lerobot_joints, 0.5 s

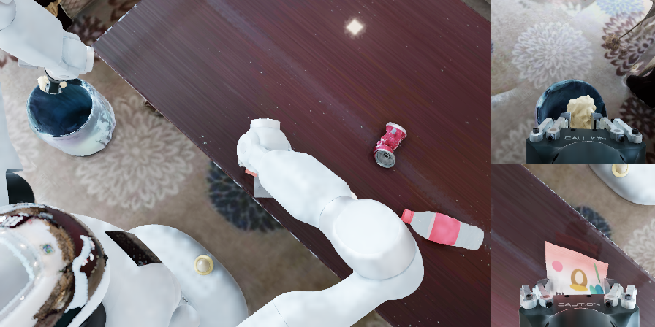R joints -142 -79 78 94 -42 28 -33, 434 23 532, 13 11 -99, -65 76 0, 75. L joints -50 -38 155 -94 101 -35 -1, 204 609 470, -22 43 -88, 73 67 14, 29. Camera 177 -161 1765, 18 17 -97, 69 -72 0
{"right_j1.pos": -142.0, "right_j2.pos": -79.1, "right_j3.pos": 78.4, "right_j4.pos": 93.7, "right_j5.pos": -41.6, "right_j6.pos": 28.4, "right_j7.pos": -32.9, "right_grip.pos": 74, "left_j1.pos": -50.1, "left_j2.pos": -37.6, "left_j3.pos": 155.5, "left_j4.pos": -93.8, "left_j5.pos": 100.6, "left_j6.pos": -35.4, "left_j7.pos": -0.6, "left_grip.pos": 29}

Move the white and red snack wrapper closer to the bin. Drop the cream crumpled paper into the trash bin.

{"right_j1.pos": -146.9, "right_j2.pos": -80.1, "right_j3.pos": 80.4, "right_j4.pos": 90.1, "right_j5.pos": -44.1, "right_j6.pos": 28.7, "right_j7.pos": -34.2, "right_grip.pos": 44, "left_j1.pos": -21.3, "left_j2.pos": -40.4, "left_j3.pos": 142.6, "left_j4.pos": -72.7, "left_j5.pos": 96.5, "left_j6.pos": -26.9, "left_j7.pos": -0.9, "left_grip.pos": 18}
